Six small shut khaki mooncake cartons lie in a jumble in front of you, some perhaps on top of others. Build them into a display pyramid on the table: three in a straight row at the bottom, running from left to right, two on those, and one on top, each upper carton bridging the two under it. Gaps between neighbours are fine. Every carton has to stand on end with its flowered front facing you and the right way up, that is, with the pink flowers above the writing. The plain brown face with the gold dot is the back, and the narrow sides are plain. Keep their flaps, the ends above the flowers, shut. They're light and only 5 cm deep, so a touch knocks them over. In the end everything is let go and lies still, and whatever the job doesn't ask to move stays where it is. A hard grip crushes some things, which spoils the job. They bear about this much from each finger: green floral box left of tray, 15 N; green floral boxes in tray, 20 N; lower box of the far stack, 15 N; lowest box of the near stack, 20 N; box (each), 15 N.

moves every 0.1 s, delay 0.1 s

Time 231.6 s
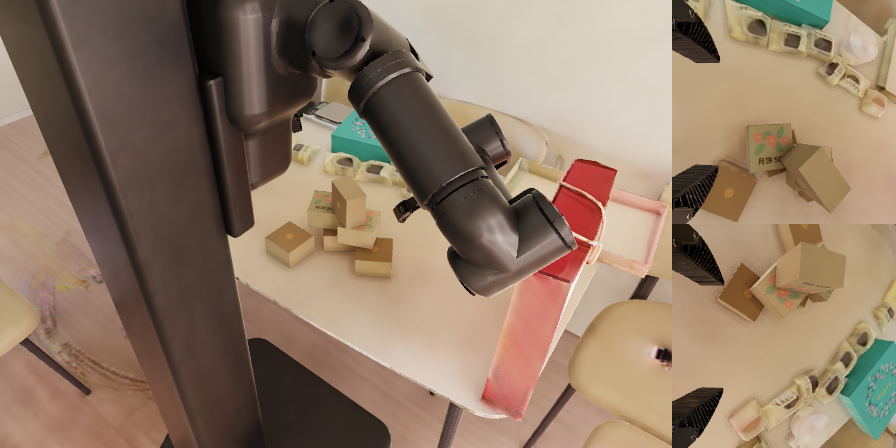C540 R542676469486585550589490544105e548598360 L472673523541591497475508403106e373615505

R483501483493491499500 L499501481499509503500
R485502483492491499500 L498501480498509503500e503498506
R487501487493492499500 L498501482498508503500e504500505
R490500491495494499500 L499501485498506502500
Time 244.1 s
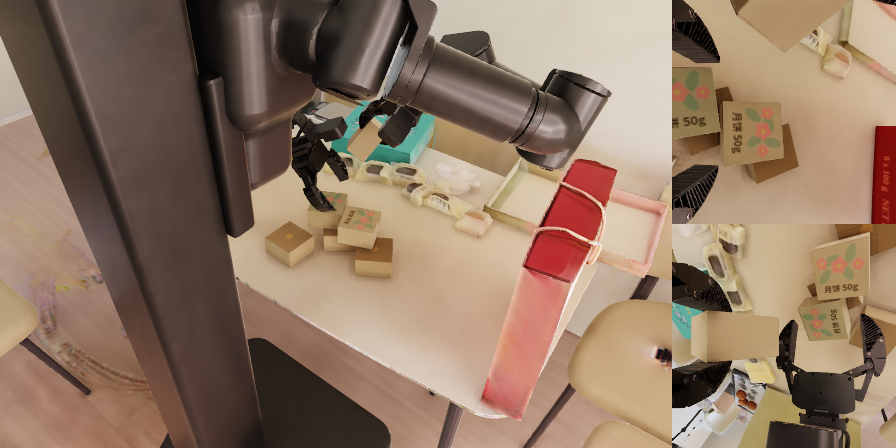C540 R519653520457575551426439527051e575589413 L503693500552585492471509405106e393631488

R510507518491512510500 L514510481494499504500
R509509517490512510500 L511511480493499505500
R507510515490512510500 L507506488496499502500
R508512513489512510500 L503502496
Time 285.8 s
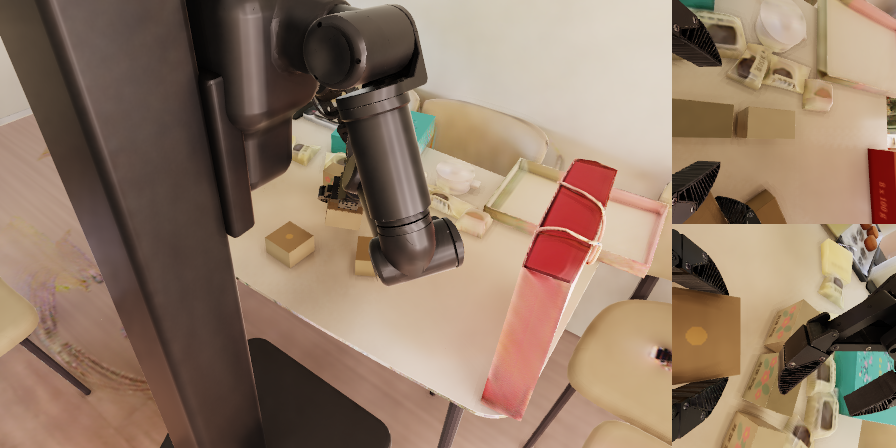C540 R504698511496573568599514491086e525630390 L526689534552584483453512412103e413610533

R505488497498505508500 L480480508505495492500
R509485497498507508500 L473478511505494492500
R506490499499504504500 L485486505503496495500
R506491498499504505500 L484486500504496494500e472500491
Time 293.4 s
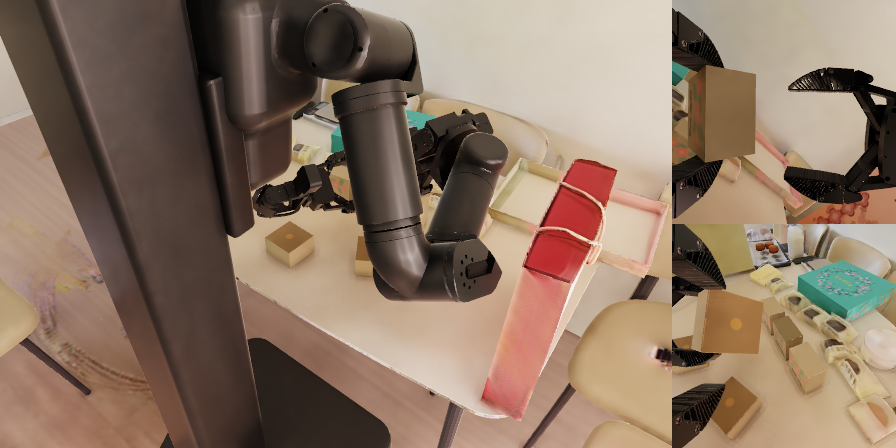C540 R532660486477579557542561432099e527622373 L519668501590508543532557424086e386628491

R502505495495498490500 L497487521490500501500
R499509494497496491500 L496489522491499501500
R500517489497494487500e502494491 L495492527485500504500
R497514490497495491500e502494491 L496489526491499502500
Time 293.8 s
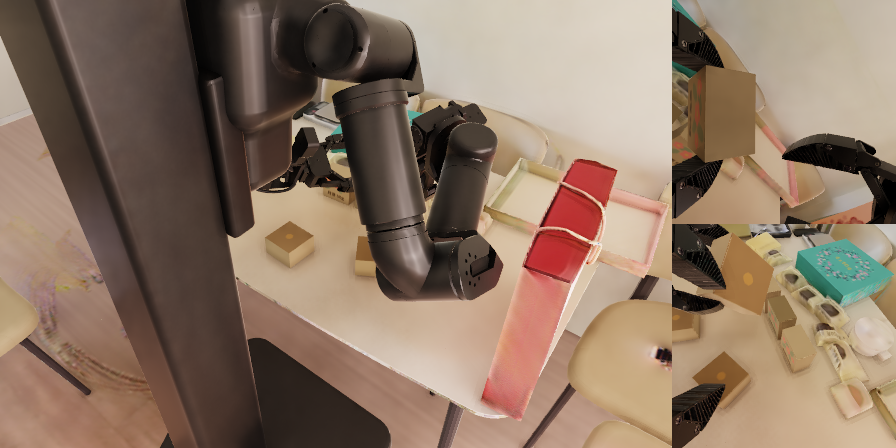C540 R534665483490585551556548432099e527621372 L517664511589521540529541414086e380623496

R493517487498494491500 L497488526491498502500
R494524484499493487500 L495493529486498505500
R491519486499494492500 L496489527491498503500
R489520486500494493500 L497491527491497503500e497497502
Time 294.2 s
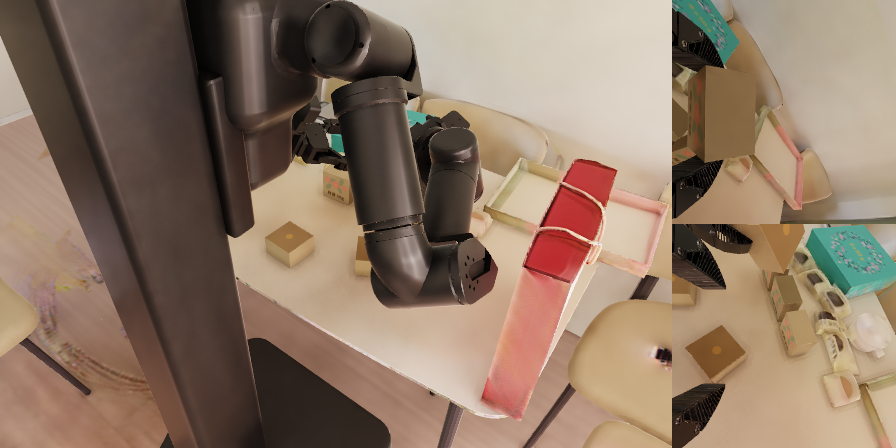C540 R532672477498587549567537436099e524619367 L515661521587530539530530409086e377620501

R491527485502492489500 L495495531486495506500e500499502
R488520486501494494500 L497492526492495503500
R487520486502493495500 L498494524493494503500
R490526487504491490500 L496502527487492507500
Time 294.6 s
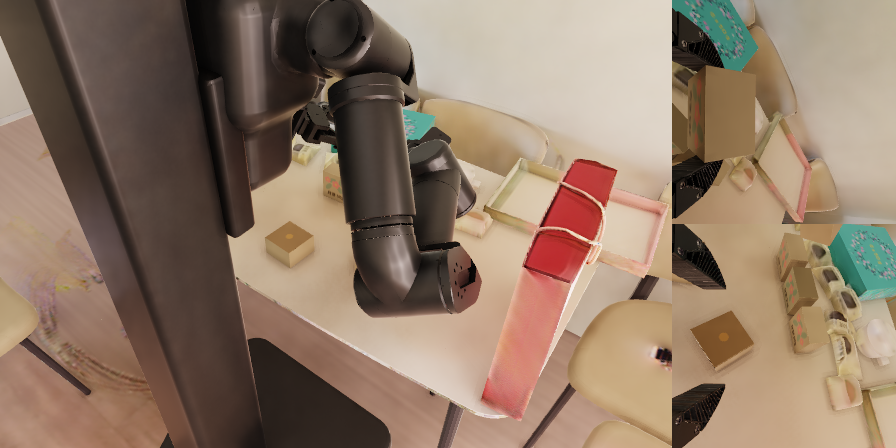C540 R531680474506584553578530445099e519615360 L513662530582544538534517407086e379620502

R483533481504490490500 L497500533488489507500
R481533483506489490500 L498501531490487506500
R485523486503493495500 L499501517494492503500
R485523487503493495500 L499506514495491503500
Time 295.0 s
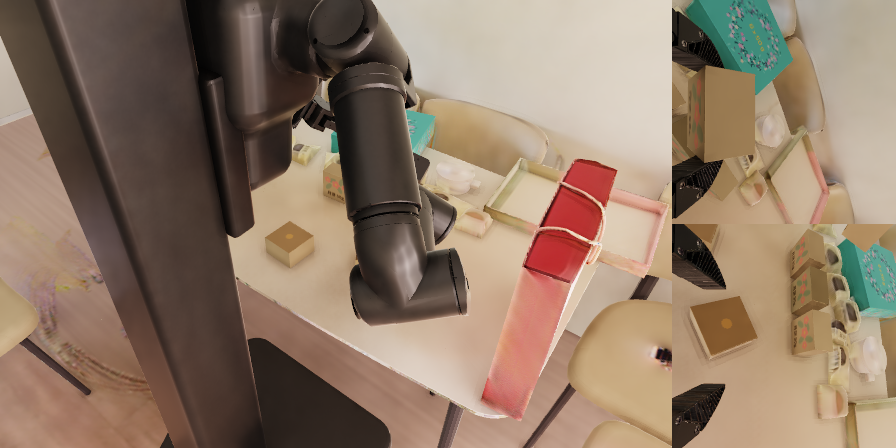C540 R525692468509580560588522458099e518608353 L512662541572556542546506412086e386625500

R490526491508491490500 L498516514493486505500
R483534487508489491500 L500521511492484505500
R483533488509489491500 L500523507493483504500
R488528492510491491500 L501526500494483503500
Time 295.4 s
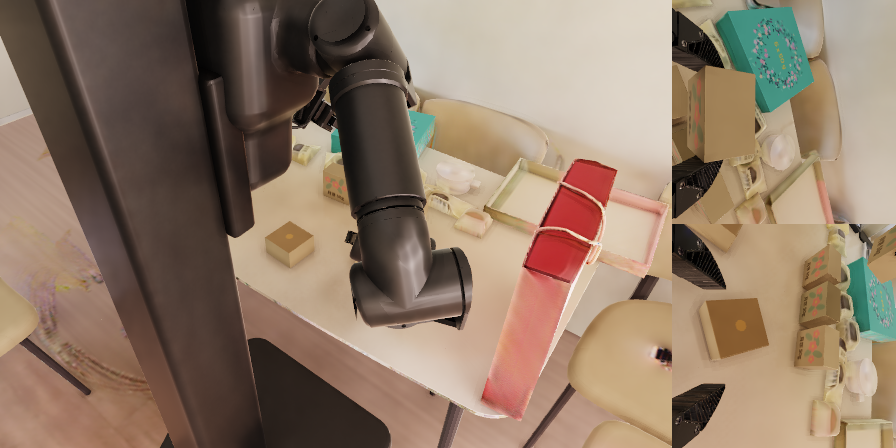C540 R523701466512567573596512474099e517607351 L511670546557565550565502424086e396630494

R491524495509493493500 L501526495495486503500
R494518497506495495500 L501522494496490502500
R497512499505496496500 L501517494497492501500
R497508501505497496500 L501514494498493501500
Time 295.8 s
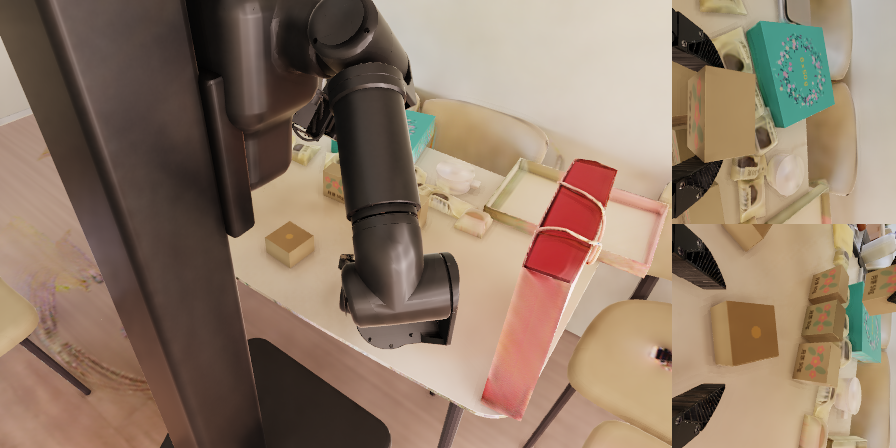C540 R520708465510558581598506483099e515610354 L511678545546569556577501436086e404634486

R498508501504498497500 L501512493499495500500e503501499
R498506501503498498500 L501510494499496500500e499499504
R499505501502498498500 L500510495499497501500
R498504501502498498500 L502507496499497500500
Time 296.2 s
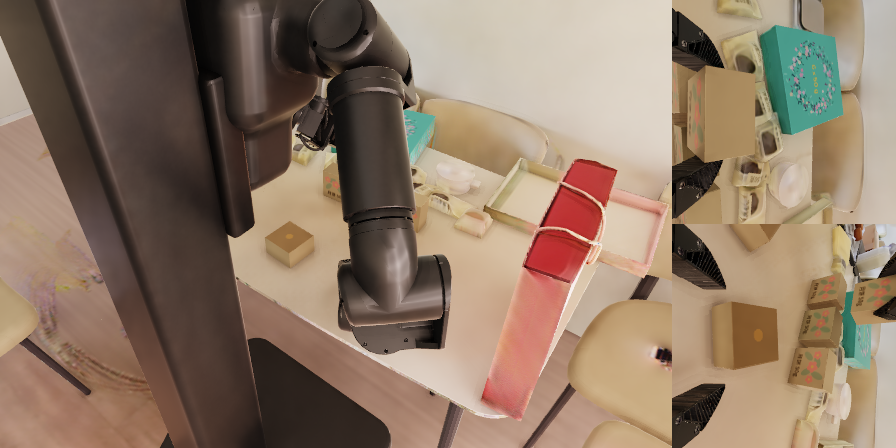C540 R520710465510554584599503486099e514612356 L511682544542570558581500441086e405634485

R498504502503498498500 L502507496499496500500
R498504502503499499500 L501508495499496501500e501500506
R499503501 L501506495e498499511
R499501501 L501502499
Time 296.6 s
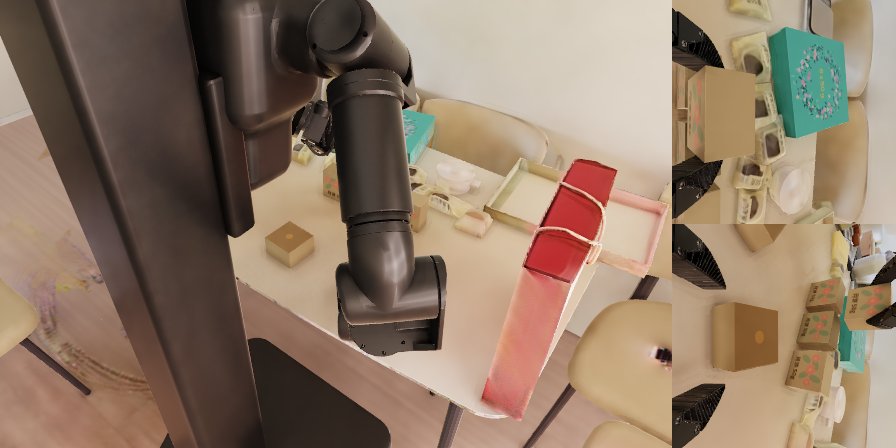C540 R519712465510551586599501488099e513614358 L511685542538571559584500445086e407634485

R499500501
hold
hold
hold
